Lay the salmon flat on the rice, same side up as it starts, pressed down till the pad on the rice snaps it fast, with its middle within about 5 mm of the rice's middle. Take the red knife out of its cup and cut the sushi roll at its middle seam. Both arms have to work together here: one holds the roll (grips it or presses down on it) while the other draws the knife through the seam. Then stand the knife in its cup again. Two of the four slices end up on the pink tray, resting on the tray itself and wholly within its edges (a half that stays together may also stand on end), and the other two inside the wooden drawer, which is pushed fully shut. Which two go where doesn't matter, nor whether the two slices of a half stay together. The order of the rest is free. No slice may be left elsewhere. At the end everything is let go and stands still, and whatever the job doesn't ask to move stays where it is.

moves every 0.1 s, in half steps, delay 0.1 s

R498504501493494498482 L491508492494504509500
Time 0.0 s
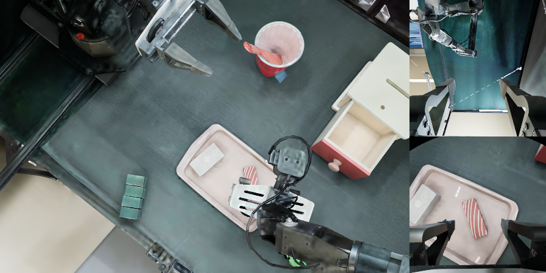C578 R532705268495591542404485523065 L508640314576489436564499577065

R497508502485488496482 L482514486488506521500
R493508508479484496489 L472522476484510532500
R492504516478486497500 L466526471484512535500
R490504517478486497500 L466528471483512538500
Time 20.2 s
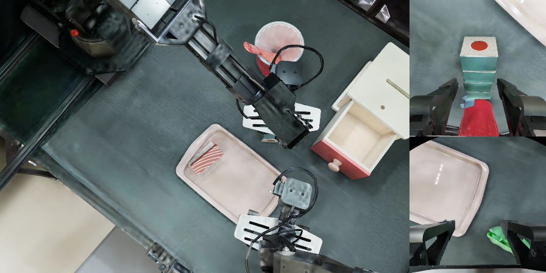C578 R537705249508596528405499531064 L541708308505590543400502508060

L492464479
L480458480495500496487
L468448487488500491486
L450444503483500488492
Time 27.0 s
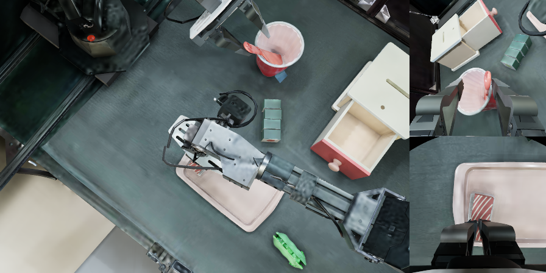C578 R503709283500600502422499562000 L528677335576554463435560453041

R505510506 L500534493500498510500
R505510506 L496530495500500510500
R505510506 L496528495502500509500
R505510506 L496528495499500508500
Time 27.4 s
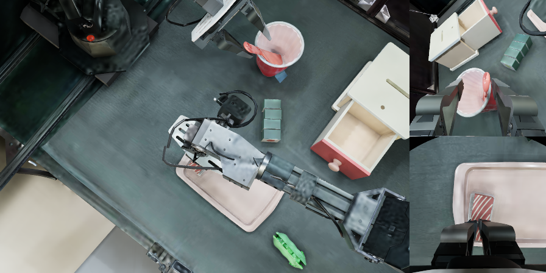C578 R503709283500600502422499562000 L529678335576554463435559453041

R504510505 L495528496500500507500
R504508505 L495528496500500510500
R505510504 L493530498500500510500
R504510505 L493528498500500510500
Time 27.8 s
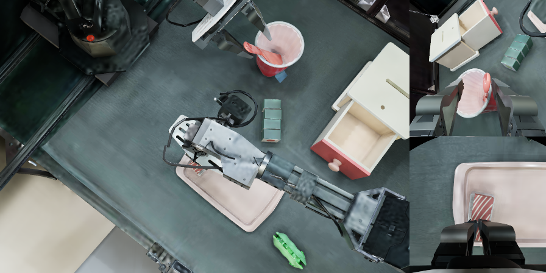C578 R503709283499600501422499562000 L529678335576554463435559453041

R505508506 L493528498500500510500
R505510504 L494528499500500510500
R505510504 L496528498500500510500
R506510505 L496526498499500508500
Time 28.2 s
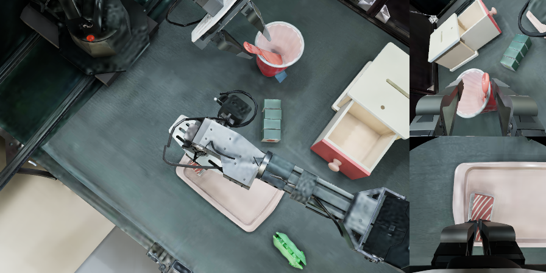C578 R503709283499600501422499562000 L529678335576554463435559453041

R505508506 L496526498500500507500
R504508505 L496526498502500509500
R505510504 L494528499500498510500
R506510505 L496528501500498510500
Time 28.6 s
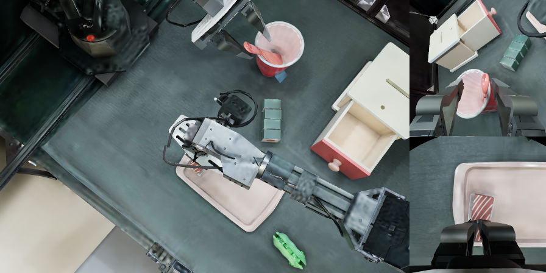C578 R503709283499600501422499562000 L529678334576554463435559453041

R505508506 L497526500502498509500
R505508506 L496526498499500508500
R506510505 L496526498499500508500
R506510505 L496526498499500508500
R505508506 L494528499502500509500
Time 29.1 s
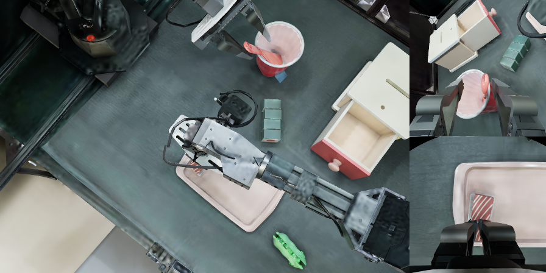C578 R503709283499600501422499562000 L529678334576554462435559453041

R504508505 L494528499502498509500
R506482505 L497538500502498509460
R506454505 L496550498500500510460
R512440506500500500540 L494548495498500511474
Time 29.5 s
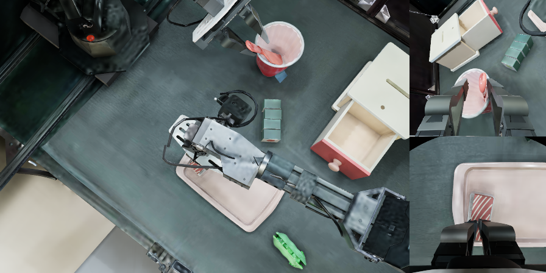C578 R504707283501600500422501563000 L530679335576553463435560453007

R516434505503498500540 L489540496498498511494
R528444504508492501540 L489536498501498512500
R541454504513488500534 L489536498501500512500
R549468506516488501521 L488538501501500512500
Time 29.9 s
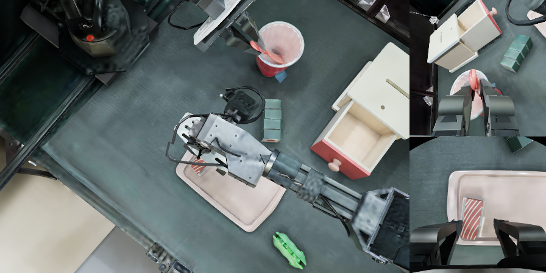C578 R509703283504600502420502560055 L530679334576553462435560453005

R556478505516488498509 L490536500501500512496
R564480505518486497500 L490522503501500512496
R568484504518484497500 L488508504501498512496
R575488504518484497500 L492490506502498509496
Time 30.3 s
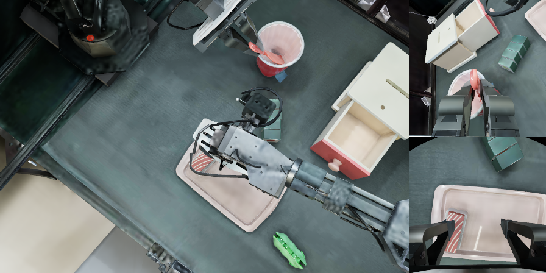C578 R521704283508599510415501553064 L528679334575554462434557452005

R581488505519482496500 L498478507
R554486505513488498500 L502488506
R552488503513488498500 L501486504
R565492504516486495500 L500478503
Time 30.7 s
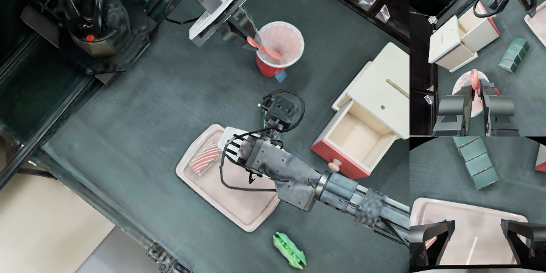C578 R532705283510598518412501547064 L528674334574555462433557452005

R548490504513488498500 L502486503
R542490506512488499500 L499472498501502502496
R542492503510488497500 L495452496497500502496
R531490504509492498500 L498464497
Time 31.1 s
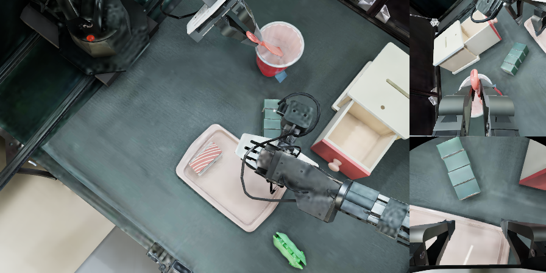C578 R541706283512596525409500541064 L526666333574554461433557452005

R515488504506496501500 L498460497
R505486504 L498450494
R501486504 L498454491
R498486504 L497464482506506505496
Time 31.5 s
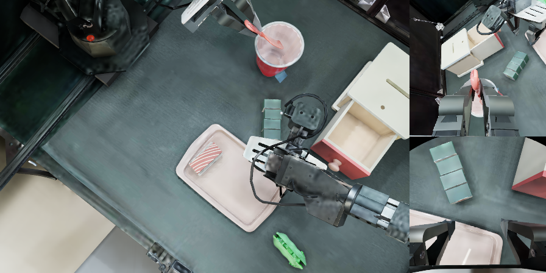C578 R543706283512596526408500539064 L524656333575554461434556451005

R498486504 L496464478507506510496
R498486504 L496474475518512504496
R498486504 L500490477530518497496
R498486504 L503504478535524494496
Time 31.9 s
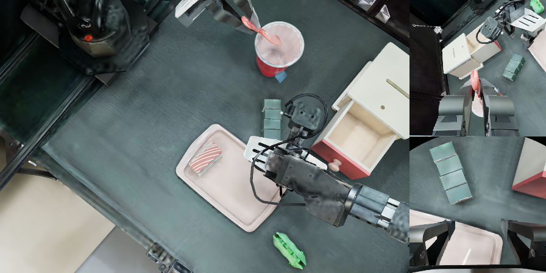C578 R543706283512596526408500539064 L522650330572558462431560461005

R500490503 L504510479538524494496
R501494502 L506516481540524493496
L508518477540526493496
L506522475538526494496
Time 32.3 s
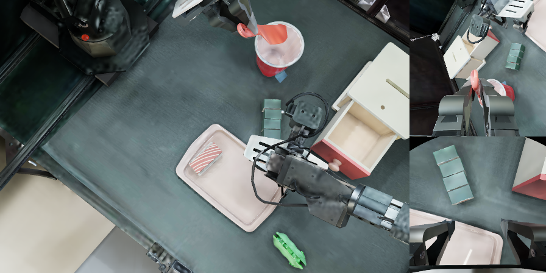C578 R543705283511596527408499539064 L522649328571562466431571486005

L506524475541526494496
L508526474541528494496
L508528474540528493496
L508528474540528493496
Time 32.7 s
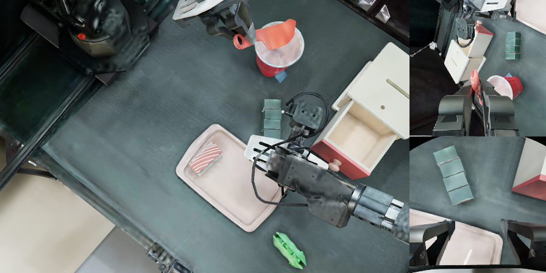C578 R543704284511596527408499539064 L521651324570565470435575513005

L507526472541528492496
L507526472538528491496
L505526474534526492496
L506524478526520495496
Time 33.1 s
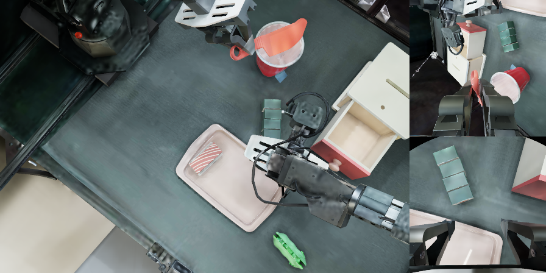C578 R543704284511596527408499539064 L521653321570567475443573538005

L507524480526518495496
L506526478528520494496
L504524479522516496496
L504524479519514498496
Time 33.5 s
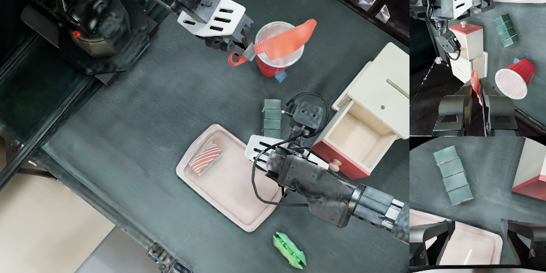C578 R543704284511596527408499539064 L521654319571566477452570552005

L504526482517512500496
L504522485513510500496
L505520486508506501496
L504522489505504504496
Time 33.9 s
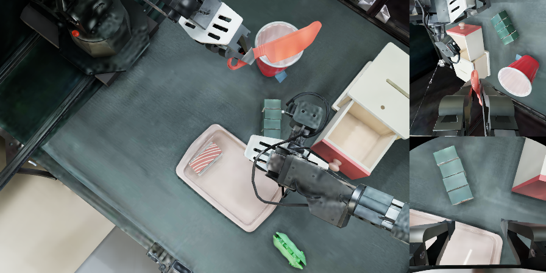C578 R543704284511596527408499539064 L521654318572566479455568558005

L503522488504504505496
L503522488504504505496
L503522488505504504496
L504520489505504504496
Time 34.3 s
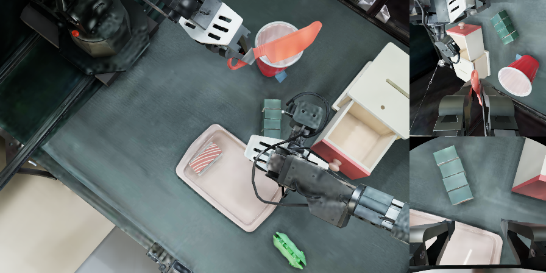C578 R543704284511596527408499539064 L521654318572566479455568558005

L503522488504504505496
L503522488504504505496
L503520488504504505496
L504520489505504504496
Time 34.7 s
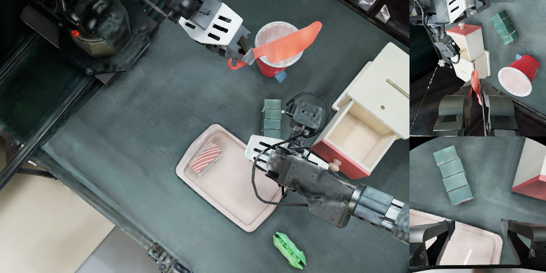C578 R543704284511596527408499539064 L521654318572566478455568558005

L504522489505504504496
L504520489505504504496
L503520488504504505496
L503520488504504505496
L504520489505504504496
L504518489
L504518489
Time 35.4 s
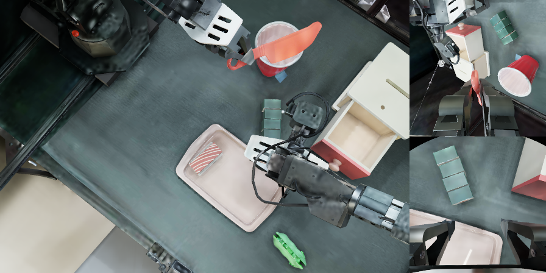C578 R543704284511596527408499539064 L521654318572566479455568558005

L503518488
L506518488
L503520488
L502532483512510503496
L503544478521514502496
L500560473533522500496
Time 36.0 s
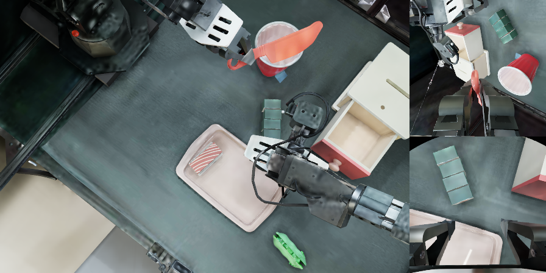C578 R543704284511596527408499539064 L522655318572567480457565562005

L497570472537526500496
L497574472540528500496
L496574475542528499496
L496574475542528499496
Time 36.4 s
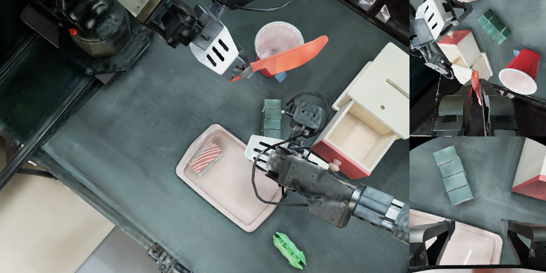C578 R543704284511596527408499539064 L522663314571568485468551580005

L494574475542530499496
L494574475540530497496
L492574476539530498496
L492572476539530498496
